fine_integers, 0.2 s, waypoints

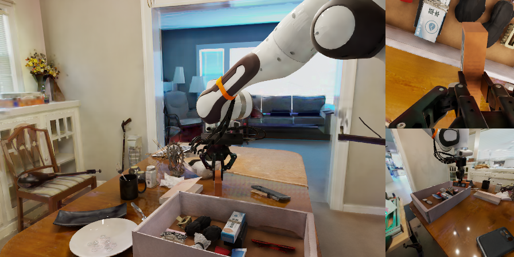R 542 -278 188, -1 0 -100, 91 42 -1, 23. Camera 197 548 539, 47 -86 -19, -88 -48 -1
54183,-27810,18751,-16898,-26342,49,2335

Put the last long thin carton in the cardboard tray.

54489,-21910,18426,-21718,-22661,61,81
